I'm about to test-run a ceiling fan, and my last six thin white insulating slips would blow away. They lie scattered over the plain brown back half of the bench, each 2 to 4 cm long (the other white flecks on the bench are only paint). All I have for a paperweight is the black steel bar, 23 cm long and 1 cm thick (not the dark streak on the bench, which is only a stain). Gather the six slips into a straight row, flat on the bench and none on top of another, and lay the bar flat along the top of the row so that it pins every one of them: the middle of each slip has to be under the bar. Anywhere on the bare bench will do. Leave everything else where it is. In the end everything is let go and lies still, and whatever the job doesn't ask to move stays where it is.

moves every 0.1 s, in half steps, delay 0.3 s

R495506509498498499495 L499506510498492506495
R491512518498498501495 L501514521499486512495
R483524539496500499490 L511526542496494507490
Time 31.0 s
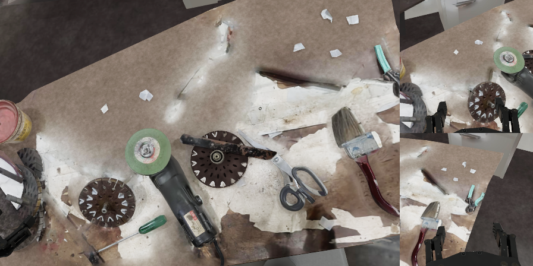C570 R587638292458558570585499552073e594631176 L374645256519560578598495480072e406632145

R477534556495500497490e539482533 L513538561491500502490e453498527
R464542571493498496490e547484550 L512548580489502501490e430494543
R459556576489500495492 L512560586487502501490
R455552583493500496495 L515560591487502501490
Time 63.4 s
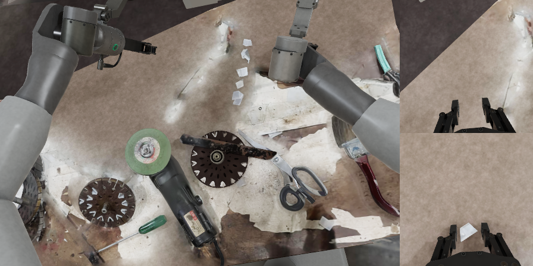C570 R516709361517583554596500471038e560645267 L422683356512593536595500468036e395603259

R500512494498500499490
R500510494498500499490
R502510494498500499490
R502510494498500499490
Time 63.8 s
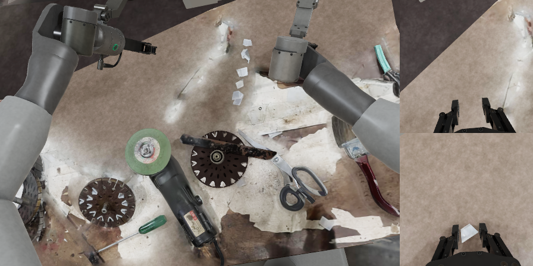C570 R516710362516582555596501471027e559645267 L422683356512593536595500468036e395603259

R502510494498500499490
R501502496498500499491
R501496496498500499495
R501476496498500499495
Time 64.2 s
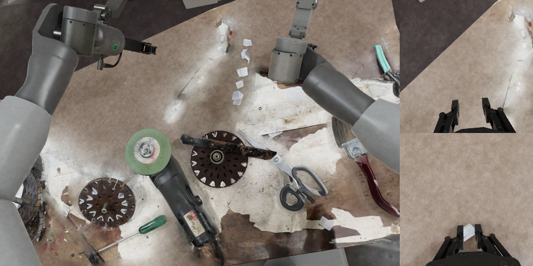C570 R516710361516582555596501471018e559645266 L422683356512593536595500468036e395603259

R501458498499500502495
R499454504501500502505
R500460506
R498476506
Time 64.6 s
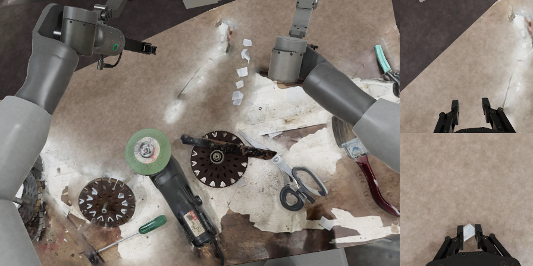C570 R516708360516583553596499471018e560645267 L422683356512593536595500468036e395603259

R498486506
R499494504
R499494504
R499494504
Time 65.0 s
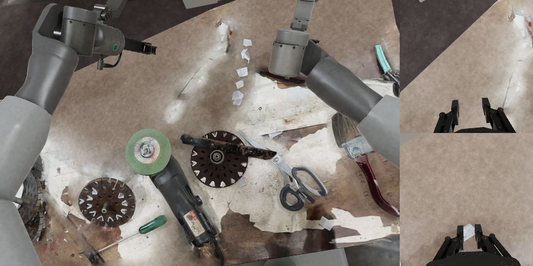C570 R516703360516583553596500471018e561644267 L422683356512593536595500468036e395603259

R499494504
R499494502
hold
hold
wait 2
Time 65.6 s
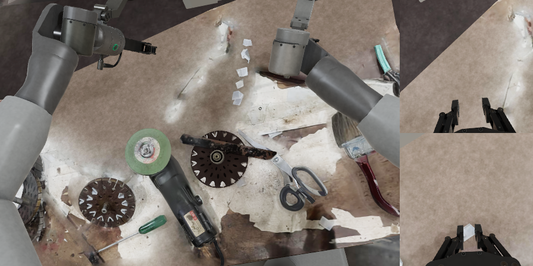C570 R516702361516583554596500471018e561644267 L422683356512593536595500468036e395603259

R488502507500496500500
R478502513500490500500
R450504524500478500500
R432506536501468498500
R413506547501460498500
R405508553501456498500
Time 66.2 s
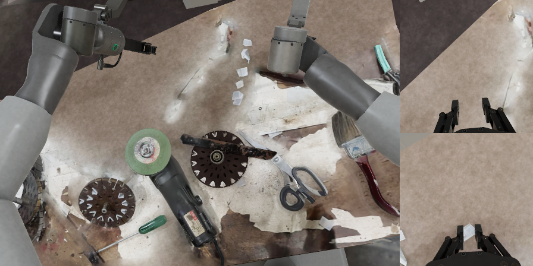C570 R513702363512583554597501477018e559643269 L422683356512593536595500468036e395603259

R412508551501460498500
R426510544501466498500
R452514533501478498500
R471516521501486498500
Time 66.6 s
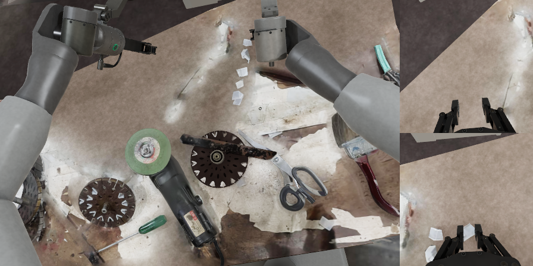C570 R494704372496583556600501506018e550636275 L422683356512593536595500468036e395603259

R487518509501494498500
R497518503
R498516499
R500510500
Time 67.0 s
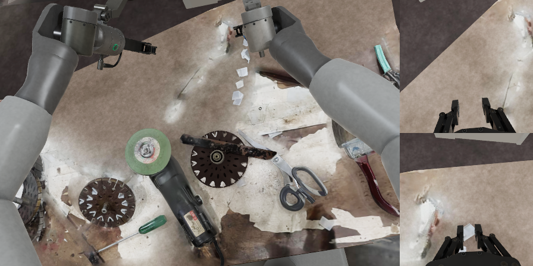C570 R485708378488583554598500522018e539630279 L422683356512593536595500468036e395603259

R498502499500498500514
R498498499500498500513
R498498499502498501509
hold
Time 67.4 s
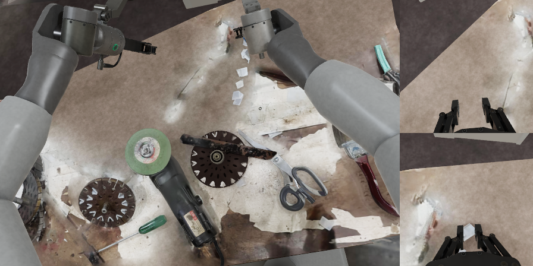C570 R485710377488583554598500522021e537630279 L422683356512593536595500468036e395603259

hold
R502504499
R502504499
hold
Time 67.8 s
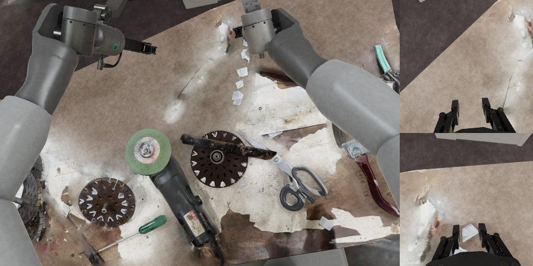C570 R484709378487583555597501522029e538630279 L422683356512593536595500468036e395603259

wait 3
R500492500
R500484500
R495472480498494499500
R491464462496486501500
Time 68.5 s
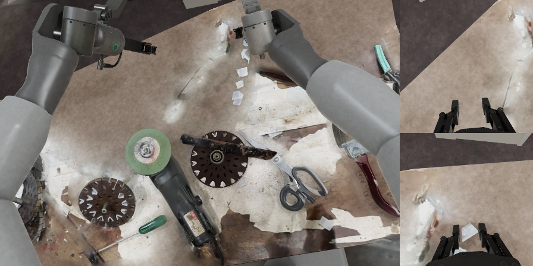C570 R485709378487583555597500522029e539630279 L422683356512593536595500468036e395603259

R483464431494474500514
R482466406492464498514
R475472384490456497510
R477478376491452495500
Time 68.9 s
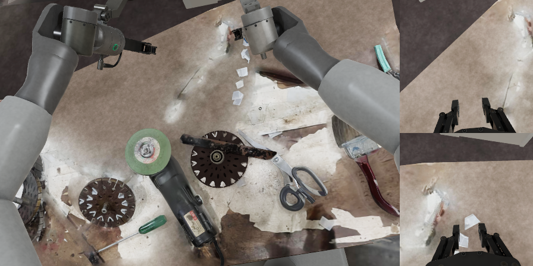C570 R484703372484584552596499530032e547631279 L422683356512593536595500468036e395603259

R477480370491452495500
R477480370491452495500
R477478370491450494500
R478478372494450492500
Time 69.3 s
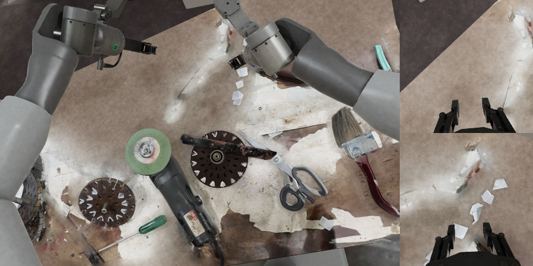C570 R479697345472588538579499561043e563632276 L422683356512593536595500468036e395603259

R478474374496452493500
R480474374496452491500
R481476387496456491500e506452522
R483478402498462493500e500442531
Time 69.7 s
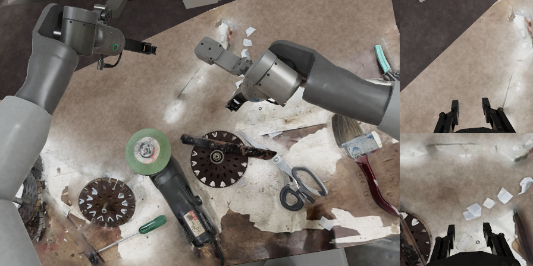C570 R475694318466592521553500585043e571628276 L422683356512593536595500468036e395603259

R490484437499472496500
R494488461499482496500
R498494485501492498500
R496496493e498486508
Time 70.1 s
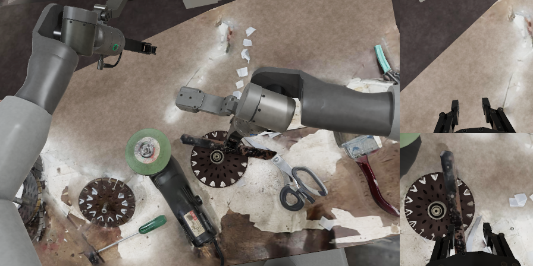C570 R471690297466594509528501596043e572622279 L422683356512593536595500468036e395603259

Re498486506
hold
hold
hold
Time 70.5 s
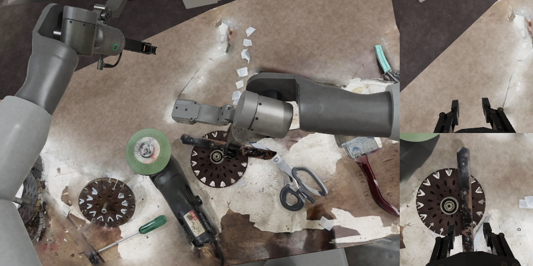C570 R471690296467594508525500597043e572619280 L422683356512593536595500468036e395603259

hold
R500504500
R501512498
R505528497
R507540496e498480508
R508548494e493476511
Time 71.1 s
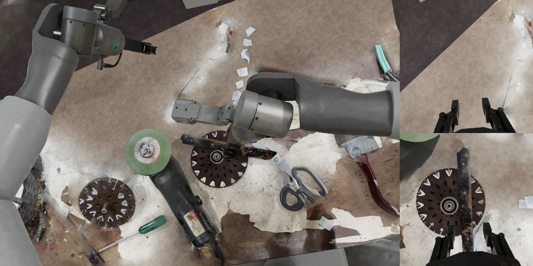C570 R471690295466594508524500597043e572618281 L422683356512593536595500468036e395603259

R508544502
R502540501
R497536497
R497530497e483488510
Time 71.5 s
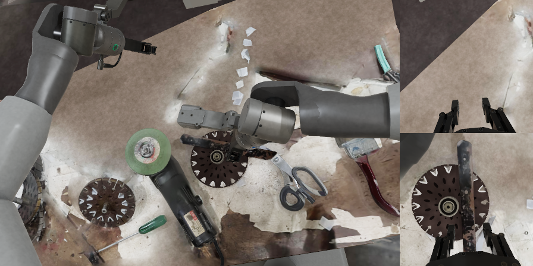C570 R472698295466594508525500597043e571616282 L422683356512593536595500468036e395603259

R496524499e482482512
R498514506
R498510501
R498506499501500498495
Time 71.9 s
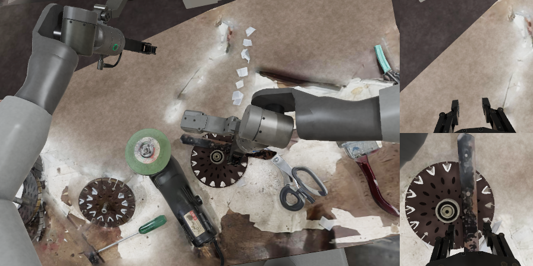C570 R471704294466594508525501597043e569616282 L422683356512593536595500468036e395603259

R500506500501500498495e492486508
R500504500500500500490e494486507
R500500506502500501490
R501500502500500500490
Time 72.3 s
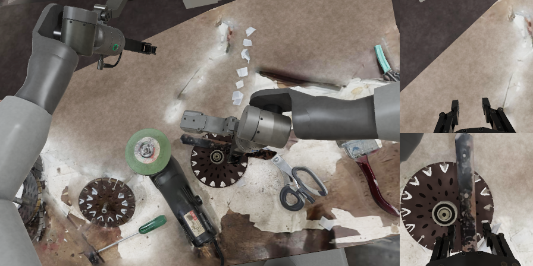C570 R471705294467594508525501597041e568615283 L422683356512593536595500468036e395603259

R501502502500500500490
R501502502500500500490
R500500500500500500490
R500500500500500500490
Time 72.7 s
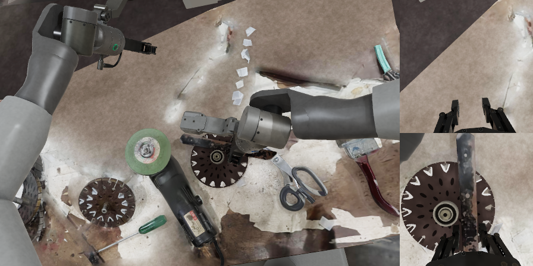C570 R471705295467594508525500597027e567614284 L422683356512593536595500468036e395603259

R500500500500500500495
R501496498500500500475
R502490499500500500475
R506476502500502500475
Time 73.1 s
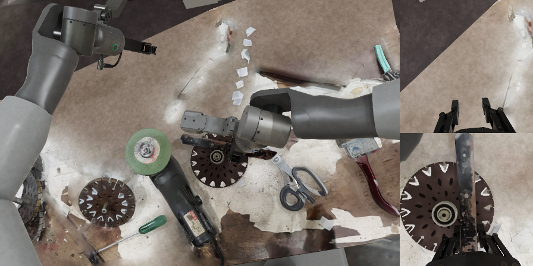C570 R471705295467594508525500597026e567614284 L422683356512593536595500468036e395603259

R504462507
R499448518503510503490e511470505
R501442527503516503490e511468505
R505448535503522503490
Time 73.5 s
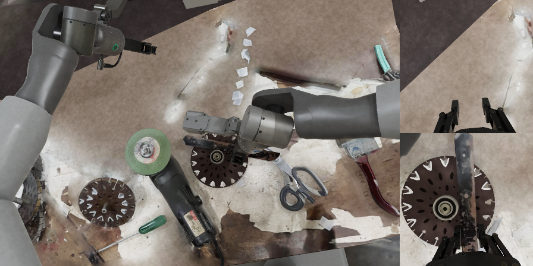C570 R473704294468595507525501597026e569613284 L422683356512593536595500468036e395603259

R506454539503528503490
R508464539503534503490
R511472538501536502490
R515484537501536502490e504496499
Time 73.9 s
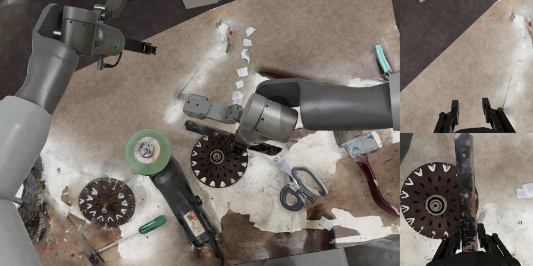C570 R476695300470594513541500591026e571609284 L422683356512593536595500468036e395603259

R514492539501538502490
R518496542502540501490
R518496542502540501490
R517496538502540501490
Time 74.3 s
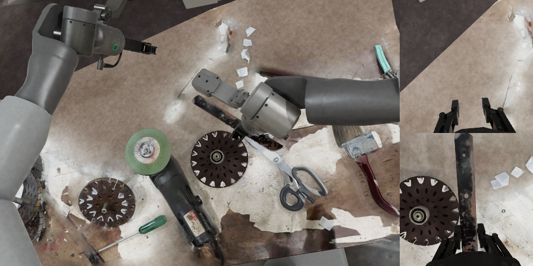C570 R479692305473594520562501579026e573608283 L422683356512593536595500468036e395603259

R515496535502540501490
R515496535501540502490e497522495
R517496538501538502490e497522495
R517496536501540502490
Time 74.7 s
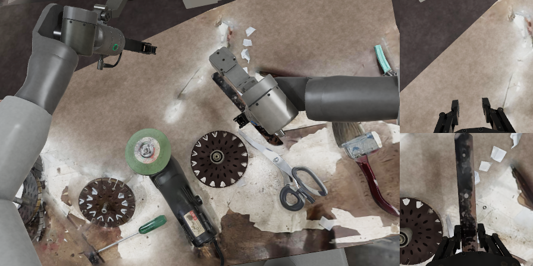C570 R484693314483594528584500553026e573610283 L422683356512593536595500468036e395603259

R515496537502540501490
R515496537502538501490
R515496537501540502490
R517496536501540502490
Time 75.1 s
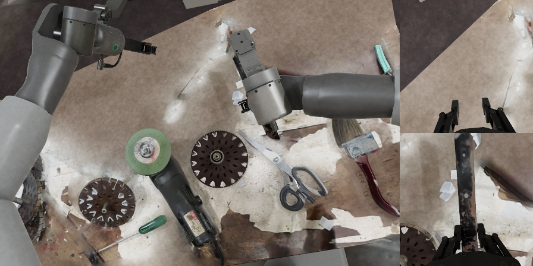C570 R489693321492594532596499526026e571613283 L422683356512593536595500468036e395603259

R517496536502540501490
R514496533502536501490
R511496530501530502490
R507496520499520502490
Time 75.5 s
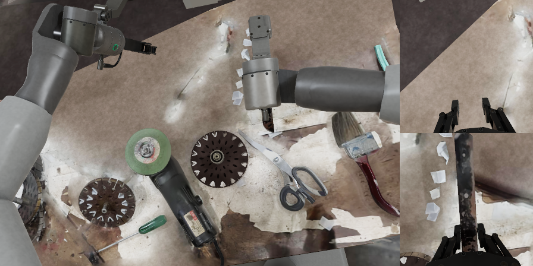C570 R493694327500594534600499501026e569615283 L422683356512593536595500468036e395603259

R504496516500514500490
R497494510502506501490
R495492505
R497492505
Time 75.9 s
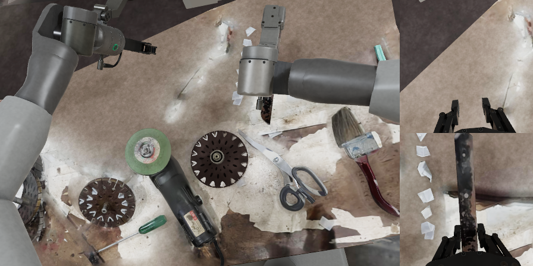C570 R496694332507594533598499480026e566616283 L422683356512593536595500468036e395603259

R497490505
R496490507
R496490507
R497492505
R497496503
hold
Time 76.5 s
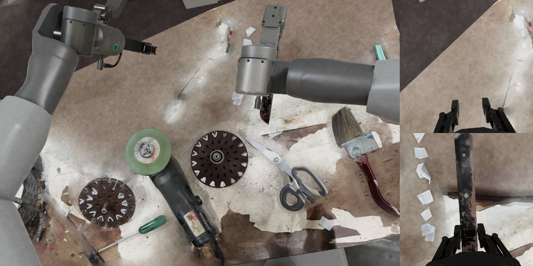C570 R496694332507594533598499480026e566616283 L422683356512593536595500468036e395603259

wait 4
R495504505
R489506511
R473514522
R463522531
